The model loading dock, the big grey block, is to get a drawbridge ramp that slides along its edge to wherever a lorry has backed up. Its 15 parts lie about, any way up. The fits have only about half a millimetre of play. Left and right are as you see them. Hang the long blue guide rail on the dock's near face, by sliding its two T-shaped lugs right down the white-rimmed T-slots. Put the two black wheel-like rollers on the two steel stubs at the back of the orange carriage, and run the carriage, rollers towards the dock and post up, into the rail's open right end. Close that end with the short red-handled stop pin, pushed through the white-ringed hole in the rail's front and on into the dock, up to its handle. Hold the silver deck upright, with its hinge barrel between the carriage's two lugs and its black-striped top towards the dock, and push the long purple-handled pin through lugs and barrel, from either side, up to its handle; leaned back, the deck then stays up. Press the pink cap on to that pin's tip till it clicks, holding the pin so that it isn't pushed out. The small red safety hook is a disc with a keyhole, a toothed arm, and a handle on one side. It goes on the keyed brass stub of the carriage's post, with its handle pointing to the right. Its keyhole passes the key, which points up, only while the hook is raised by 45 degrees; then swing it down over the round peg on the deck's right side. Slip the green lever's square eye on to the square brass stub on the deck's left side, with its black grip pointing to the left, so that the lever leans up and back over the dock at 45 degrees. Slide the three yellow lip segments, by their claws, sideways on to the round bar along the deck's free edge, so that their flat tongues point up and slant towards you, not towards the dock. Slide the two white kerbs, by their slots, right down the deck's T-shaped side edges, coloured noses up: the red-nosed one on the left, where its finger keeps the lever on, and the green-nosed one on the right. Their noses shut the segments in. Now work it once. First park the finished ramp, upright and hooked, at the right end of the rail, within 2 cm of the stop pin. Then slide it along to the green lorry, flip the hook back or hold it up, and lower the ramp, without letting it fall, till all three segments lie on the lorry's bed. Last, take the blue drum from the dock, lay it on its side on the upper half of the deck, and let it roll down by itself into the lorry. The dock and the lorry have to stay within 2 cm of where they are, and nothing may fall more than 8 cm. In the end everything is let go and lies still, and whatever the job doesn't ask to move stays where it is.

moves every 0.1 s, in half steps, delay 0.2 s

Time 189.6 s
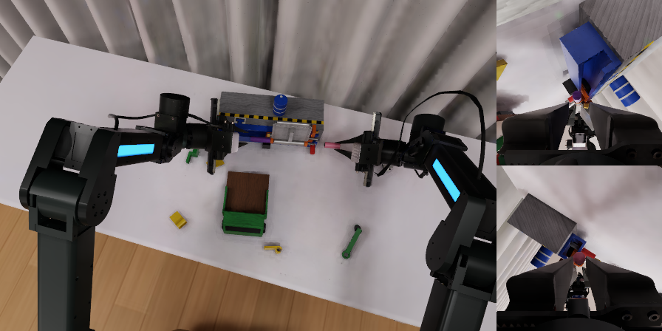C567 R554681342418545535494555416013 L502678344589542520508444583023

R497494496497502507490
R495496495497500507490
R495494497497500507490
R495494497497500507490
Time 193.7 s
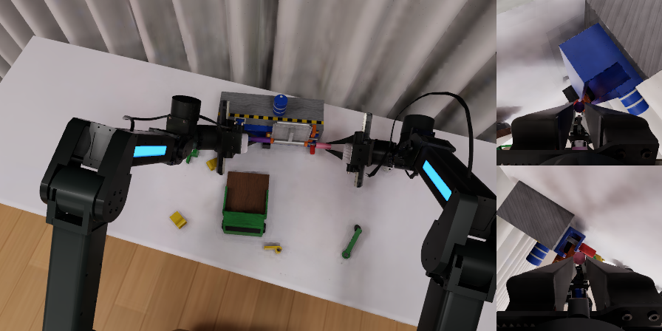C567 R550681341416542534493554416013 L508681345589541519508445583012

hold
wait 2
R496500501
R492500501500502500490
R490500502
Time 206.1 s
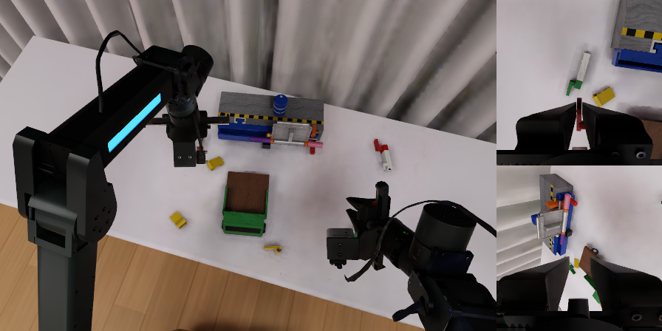C567 R547651298464564568517576437023 L473668337501600502600499504005

R401516535520440496500 L614476436466494461496
R414518530518448497500 L614488436465494464496
R435524524512468498500 L601508439464494470496
R451530521506484499500 L588514447469494473496
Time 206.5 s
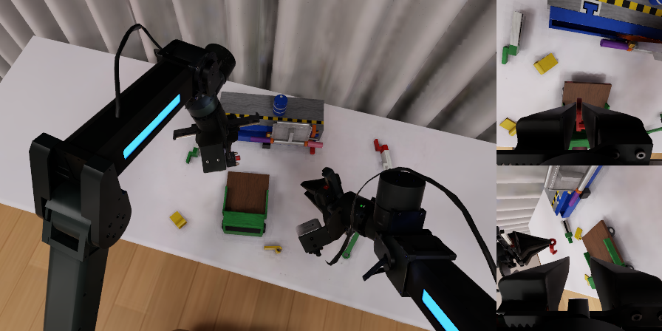C567 R528654306440558556541582459023 L494663327527595485596474508005

R475522509 L566520461474496480496
R492512503 L554522472481496483496
R500506498 L530514484488496490496
R501508496 L513502492495498495496
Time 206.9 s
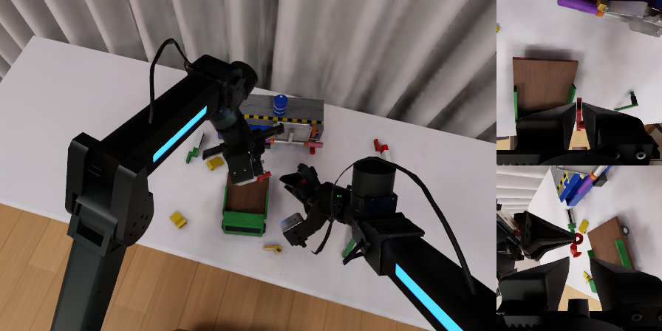C567 R520657310435555552545583468023 L509667318541586470591462516005

R501510496 L503496495
R501510496 L501496496
R501508496 L502494498
R501506496 L502494498
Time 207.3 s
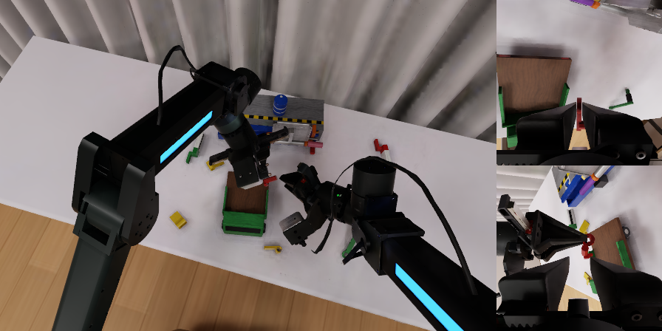C567 R520657310435555552545583468023 L512668317544584468590459518005

R499504496 L502494498
R500504498 L500496498
hold
hold
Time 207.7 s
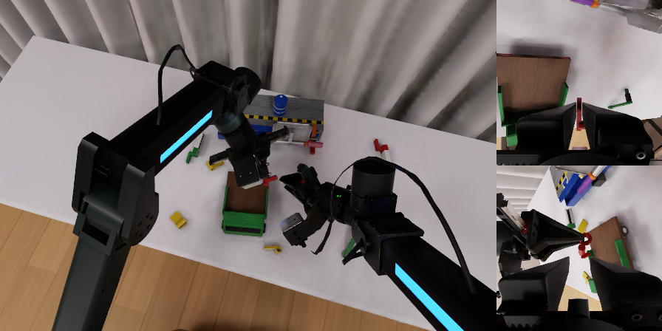C567 R520658310435556552545583467023 L512668317545583467589459518005

hold
hold
R494504503
R491510508
R488510512502502500500
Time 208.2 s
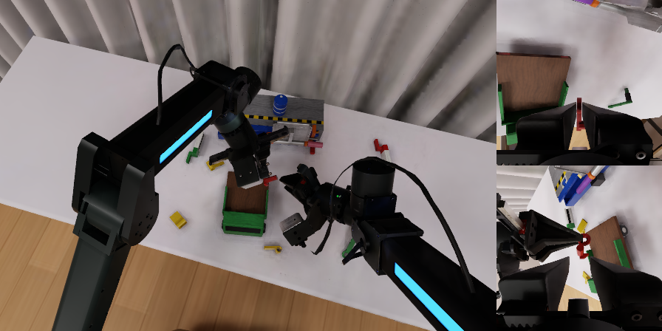C567 R520658310435556551545583466023 L512668317545583467589459518005

R487506517506502499500
R487504517
R486504515
R490502512
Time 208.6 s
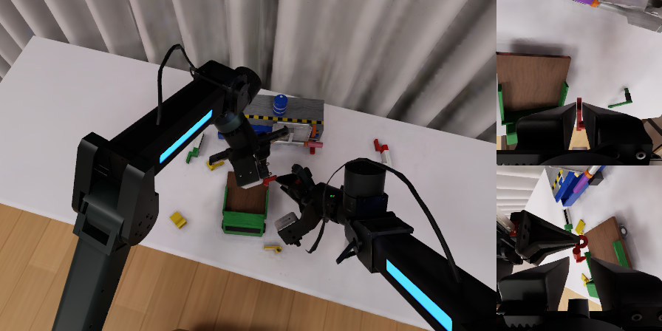C567 R518661311436557552545582466023 L512668317545583467589459518005

R492500512
R492500512
R492500510
R492502510
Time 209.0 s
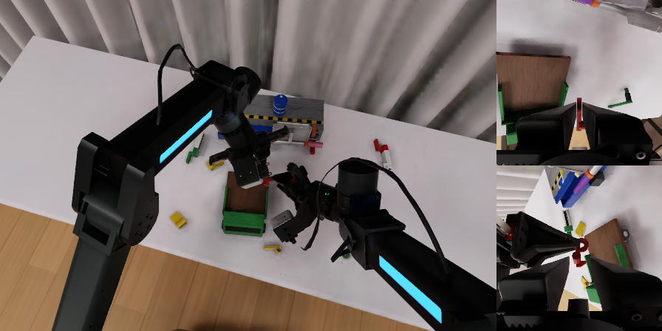C567 R517662312436556552545583467023 L512668317545583467589459518005

R494500509502500502477
R495496507502500502476
R501498504502500500488
R500500502500500500491
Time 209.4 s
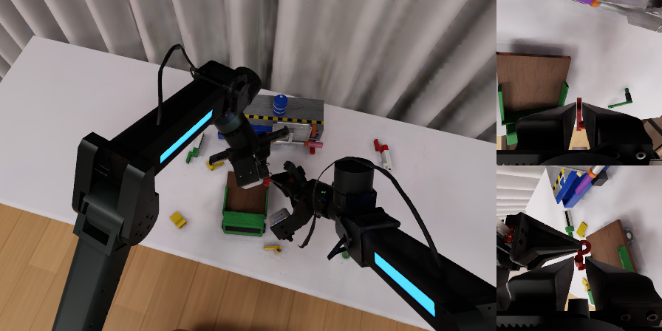C567 R515663313435556552545583467011 L512668317544583467590459518005

R500500502500500500491
R500498502500500500491
hold
hold
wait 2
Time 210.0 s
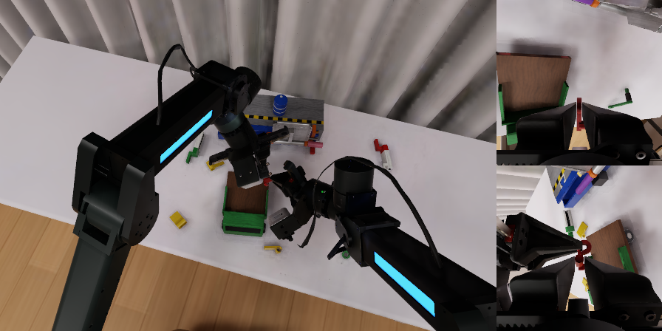C567 R515663313435556552545583467010 L512668317544583467590459518005

L502500500500500500514
L502500500500500500511
L500500500500500500508
hold
hold
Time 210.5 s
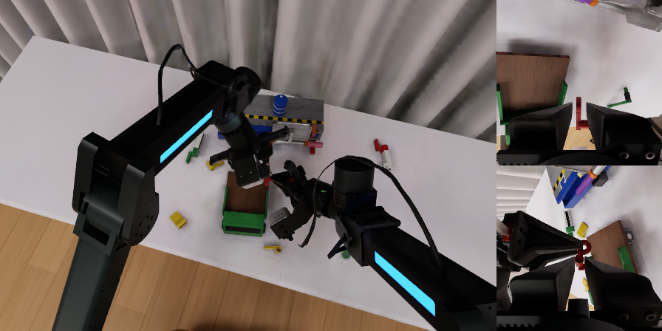C567 R515662314435556552545583467010 L512667317545583467589459518015

hold
L492494503
L489486506
L485480509
L485478509
L483478509
